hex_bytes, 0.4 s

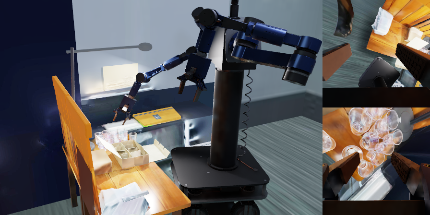R -278 811 1950, -45 88 -11, -89 -44 11, 59. L 107 420 1268, -29 96 -5, -69 -17 70, 75. Camera 949, 0 34 94, 100 0 0

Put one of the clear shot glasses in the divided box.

99B3F5610BDCB1390632A800800800800800800000
